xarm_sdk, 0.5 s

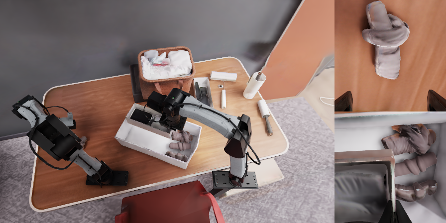R 190 -7 193, 11 -1 -99, -37 -93 -3, 3. L 165 532 127, -12 -6 -99, -89 -44 14, 74. Camera -183 7 956, 51 2 -86, 1 -100 -1
right.set_servo_cartesian([190.4, -6.6, 193.5, -178.5, -5.9, -21.7])
right.set_gripper_position(26)
left.set_servo_cartesian([164.6, 532.5, 126.6, 172.0, -0.1, -63.6])
left.set_gripper_position(641)

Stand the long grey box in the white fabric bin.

right.set_servo_cartesian([218.2, 19.2, 104.6, -179.5, -8.3, -21.7])
right.set_gripper_position(0)
left.set_servo_cartesian([164.3, 532.3, 126.6, 172.0, -0.1, -63.6])
left.set_gripper_position(651)
